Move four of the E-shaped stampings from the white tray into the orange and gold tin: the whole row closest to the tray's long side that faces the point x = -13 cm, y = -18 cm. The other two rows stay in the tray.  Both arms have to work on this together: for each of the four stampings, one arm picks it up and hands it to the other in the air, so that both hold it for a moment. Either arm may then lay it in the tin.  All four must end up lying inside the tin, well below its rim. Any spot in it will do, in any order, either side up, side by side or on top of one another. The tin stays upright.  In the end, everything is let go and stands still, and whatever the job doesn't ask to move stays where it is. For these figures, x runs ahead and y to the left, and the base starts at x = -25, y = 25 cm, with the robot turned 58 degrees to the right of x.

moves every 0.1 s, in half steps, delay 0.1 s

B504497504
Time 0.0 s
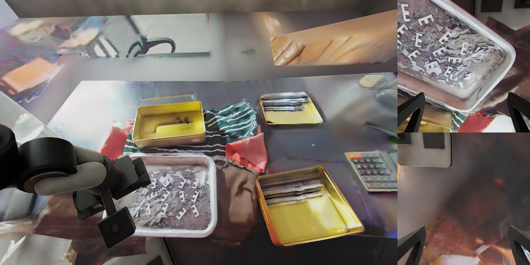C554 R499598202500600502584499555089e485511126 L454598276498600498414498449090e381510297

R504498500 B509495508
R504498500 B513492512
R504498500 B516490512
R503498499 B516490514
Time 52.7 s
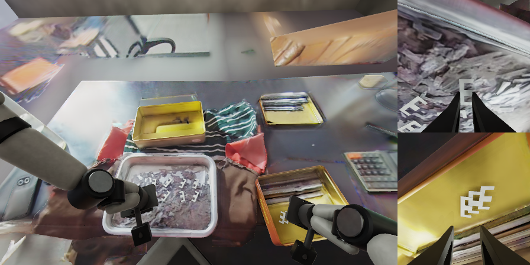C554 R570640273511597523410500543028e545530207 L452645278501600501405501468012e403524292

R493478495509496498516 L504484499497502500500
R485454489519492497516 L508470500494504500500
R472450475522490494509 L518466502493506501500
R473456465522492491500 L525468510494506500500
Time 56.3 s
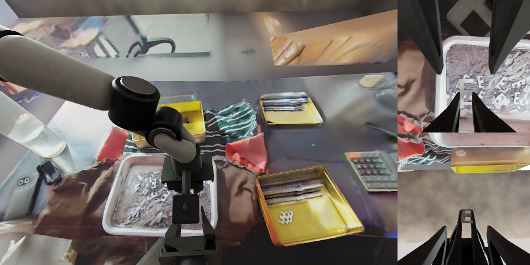C554 R492597268496538593400499496043e549519188 L492600276502596470400501496012e411508295

hold
L502496493
L502492487
L502492485
L501494489
L500496494
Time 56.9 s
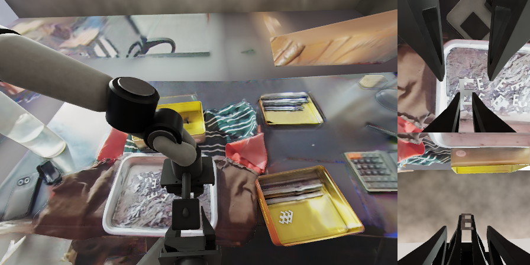C554 R492597268496538593400499496043e549519188 L492599274502596470400500496012e411508295

L500496494
L500496494
L500496492
L500496492
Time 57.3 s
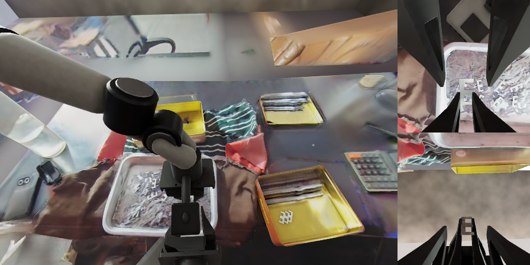C554 R492597268496538593400499496043e549519188 L492598272502596470400500496012e411507295

R500500500500500500465e498492507 L500498494
R500498500500500500465e498492507
R499498501500500500478
hold
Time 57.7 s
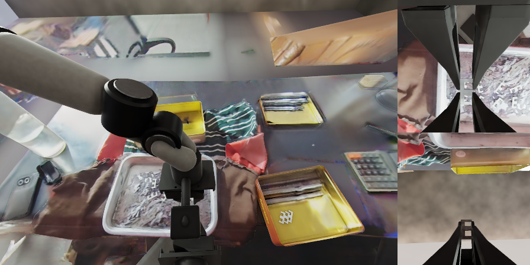C554 R492597268496538592400499495012e549519189 L492598272502596470400500496012e411507294

hold
hold
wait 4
L501496504500500500517
L501492507500500500517
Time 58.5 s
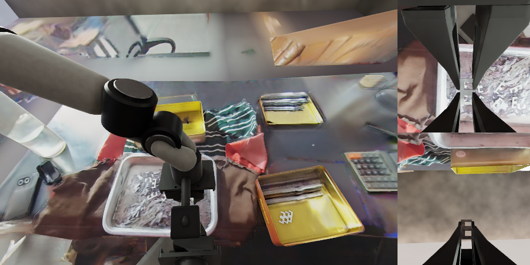C554 R493597268496538592400499496012e549518188 L492598272502595470400500496018e411507294

R501492486 L501478516500500500511
R500486470 L502464526
R521486467 L504466529
R544486474 L500478521
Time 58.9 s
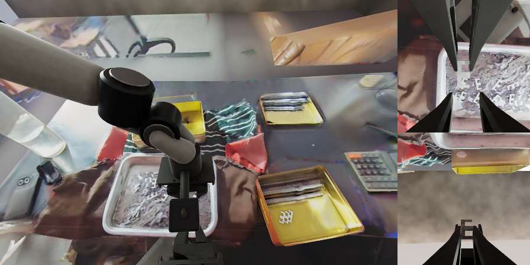C554 R494596264496538592400499497012e548515186 L492593275502596470400500495029e410505294

R564492488494500500490 L498484515
R572504496490504501490 L499484520
R575504502489506499504 L502482523
R552504501492504500500 L501486516
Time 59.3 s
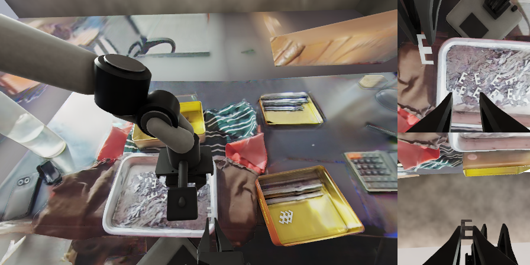C554 R507595263498543590400497499012e548509179 L491591277501595470400500495029e408504293

R552504504487504501500e499488463 L501488516
R562512506481506503490e499492460 L499486520
R576514504480512505490 L497484524
R543516496484506506504 L499488517
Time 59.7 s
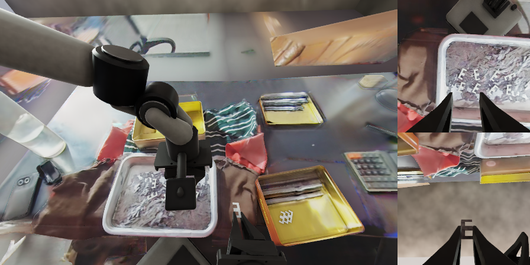C554 R518596265502551586400497504012e547505174 L490590280501595470400500495029e408503293

R548514502484506503500 L499490517
R563516510483506502500e502500490 L498488518
R575518511480508502490e502502493 L497488524
R550518501484508503490 L499490517
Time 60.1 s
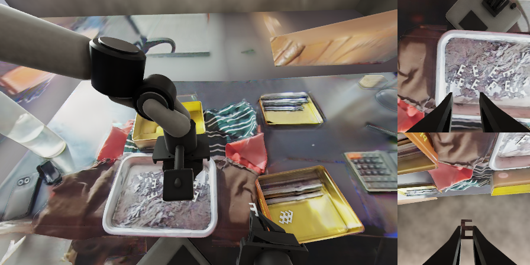C554 R532598268506561579401495511012e547504173 L489588283501595470400500495029e406502292

R543528496483506505504 L499490517
R554528505481506506500 L498490518
R570528512480510505500 L497488524
R535522509486504505490 L498492518
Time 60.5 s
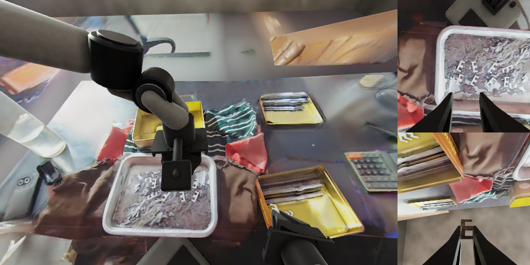C554 R542603267509570571402495517012e548504174 L489588285501595470400500495029e406501292

R534528507486504505490 L499492517
R545538508481506506504 L498490518
R560540510478510506500 L496490522
R534530507484506506500 L496492517
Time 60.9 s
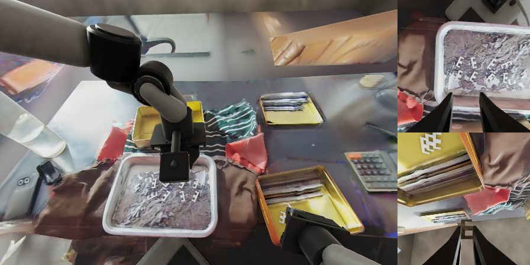C554 R555609269512579560403495525012e549507180 L488587289501595470400500495029e405501292

R528536507484504506490 L496494517
R536548507481506506490 L498492518
R549554509478508506504 L497492524
R524540505484504506500 L496492517
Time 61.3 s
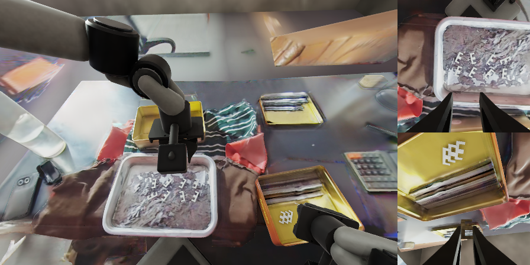C554 R565616271513586549405497531012e549511188 L487586292502596471400500495029e405501291

R515548508485506508490 L495494515
R521562505483508508490 L496492520
R528568504480508508504 L496492522
R510552502484504506500 L497494514
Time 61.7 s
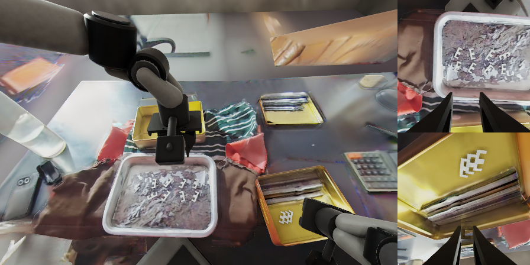C554 R571624272513591539407498536013e549517195 L486585295502596471400500495029e404500291

R498546504488504505490 L497496511
R497546503488504505490 L498496513
R499546499488504505504 L497496514
R493538498490502504500 L498496510
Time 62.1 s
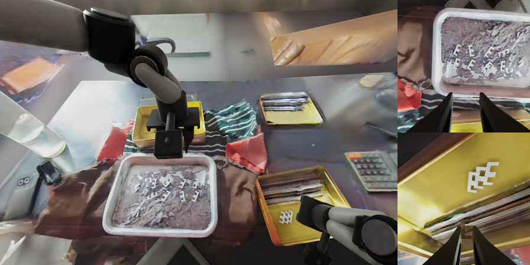C554 R573633273513595530409499541013e547525203 L485585297502596471400500495029e404500291

R492530500493500504490 L500494508
R494524500494500503490 L500494508
R496522498496502504504 L501496507
R494520497496500504500 L500496506
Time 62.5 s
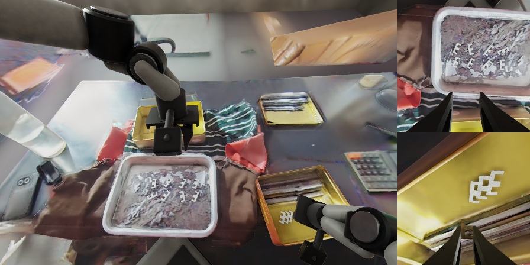C554 R574637273512596526409500542013e545528207 L485584298502596471400500495029e404500291

R493518498496500504490 L500496506
R494516497 L500496506
R494516500497500503504 L501496507
R494516497494500503500 L500496506
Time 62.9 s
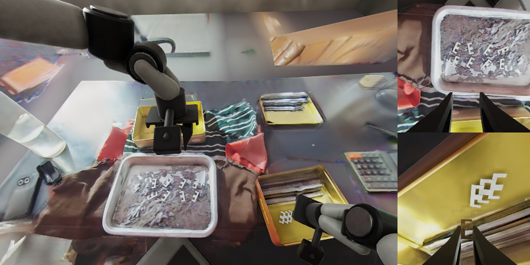C554 R574639273512596524410500543013e544530209 L485584299502596471400500495029e404500291

R493512498497500503490 L501496504
R492508500 L501496501
R493508495 L503496503
R493506495 L503496503
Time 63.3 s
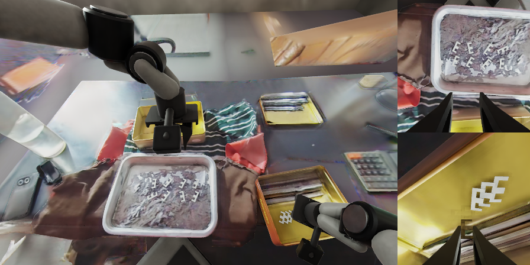C554 R574640273512597523410501543013e543531210 L485584299502596471400500495029e404500291

R493506498500498503504
R496504498
R499502499500500500490
hold
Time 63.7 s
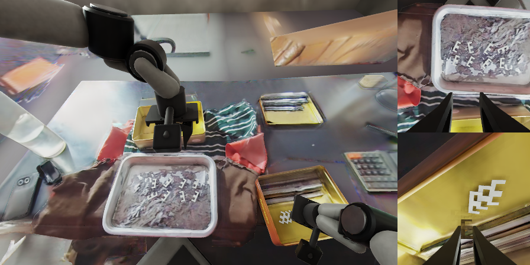C554 R573640273511597523410500543013e543532210 L485584299502596471400500496029e404500291

hold
R500500500500500500517
R500500500500500500517
R500500500500500500515
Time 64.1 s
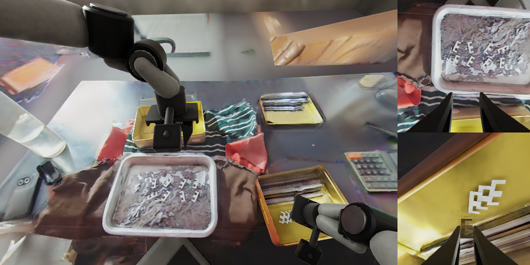C554 R573640273511597523410500543026e543532210 L485584300502596471400500495029e404500291

hold
hold
hold
hold
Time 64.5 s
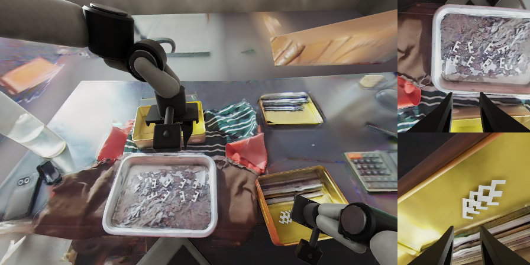C554 R573640273511597523410500543028e544530209 L485584300502596471400500495029e404500291

R499476499
R500450497
R506408497
R516380491
R516374488
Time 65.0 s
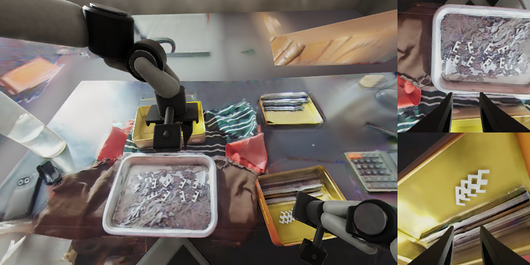C554 R571627273509597524409498542028e546522205 L485584300502596471400500495029e404500291

R515380487
R512430489
R509474495
R502500493
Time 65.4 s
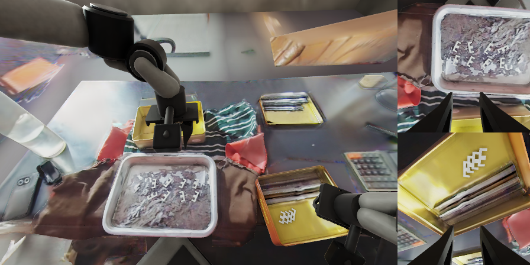C554 R573611272511596524410499543028e547510199 L485584300502596471400500495029e404500291

R499502496
R499502496
hold
hold
